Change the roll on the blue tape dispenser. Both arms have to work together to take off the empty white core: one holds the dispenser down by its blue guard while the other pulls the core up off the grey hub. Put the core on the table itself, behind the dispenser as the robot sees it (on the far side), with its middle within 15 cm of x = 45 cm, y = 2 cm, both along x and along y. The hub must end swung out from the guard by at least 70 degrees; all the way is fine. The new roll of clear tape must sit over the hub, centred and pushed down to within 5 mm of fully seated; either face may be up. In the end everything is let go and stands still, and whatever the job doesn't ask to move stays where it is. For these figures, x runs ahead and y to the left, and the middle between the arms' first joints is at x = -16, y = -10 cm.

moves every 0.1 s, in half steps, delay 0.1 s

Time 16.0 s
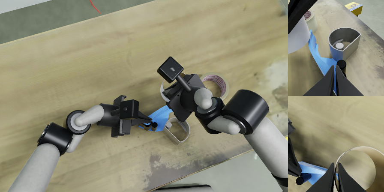C571 R518655307454579540566501575005e595627233 L510665287592540499497504400003e450601212

R465498538 L495522486494500504500
R468512534 L495522486494500504500
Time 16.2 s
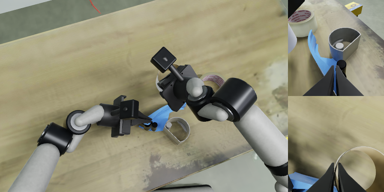C571 R514656313453579541566501575005e591624237 L510665287592540499497504400003e450601212

R467530538 L495522486494500504500
R471532536 L495522486494500504500
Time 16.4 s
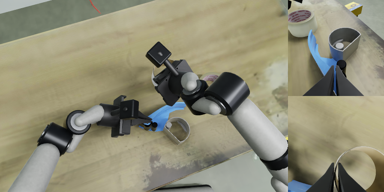C571 R512658316453579541567501575005e589622239 L510665287592540499497504400003e450601212

R479528517 L495522486494500504500
R486530503 L495522486494500504500
